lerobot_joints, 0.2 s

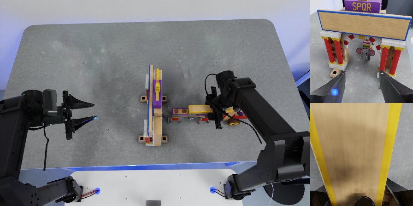R joints 8 95 68 -59 -14 98, 300 -226 73, 1 25 -97, -100 3 -1, 31. L joints 18 79 62 -78 72 96, 252 204 228, 23 -92 -32, -97 -24 0, 43. Camera 5 -8 847, 41 0 -91, -1 -100 0
{"right_j1.pos": 7.6, "right_j2.pos": 94.6, "right_j3.pos": 68.5, "right_j4.pos": -59.3, "right_j5.pos": -13.9, "right_j6.pos": 98.3, "right_grip.pos": 35, "left_j1.pos": 17.7, "left_j2.pos": 78.8, "left_j3.pos": 62.3, "left_j4.pos": -77.7, "left_j5.pos": 72.1, "left_j6.pos": 95.7, "left_grip.pos": 49}

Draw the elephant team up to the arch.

{"right_j1.pos": 8.5, "right_j2.pos": 94.4, "right_j3.pos": 68.3, "right_j4.pos": -58.9, "right_j5.pos": -15.3, "right_j6.pos": 99.4, "right_grip.pos": 0, "left_j1.pos": 17.7, "left_j2.pos": 78.8, "left_j3.pos": 62.3, "left_j4.pos": -77.7, "left_j5.pos": 72.1, "left_j6.pos": 95.7, "left_grip.pos": 49}
